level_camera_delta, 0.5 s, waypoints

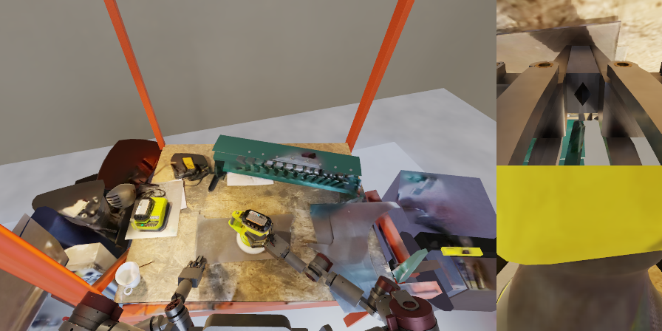R 4 1095 603, -73 0 68, 68 0 73, 82. L -244 1186 476, 6 66 75, -100 0 9, 0. Camera 1206, -1 74 68, 100 1 0

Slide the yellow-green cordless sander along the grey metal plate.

R509506491500500500501 L500500500500500500500
